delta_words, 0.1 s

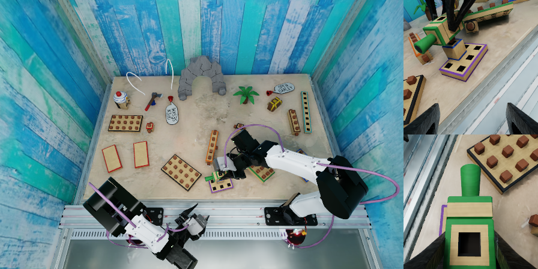R 57 859 299, -67 72 -18, -26 0 97, 31. L -23 885 160, 62 28 74, 69 26 -68, 59. Camera 943, -2 87 49, 100 2 0

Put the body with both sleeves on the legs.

R down 2 away 2 tipaway 0 close 31 L right 0 tipaway 0 open 1
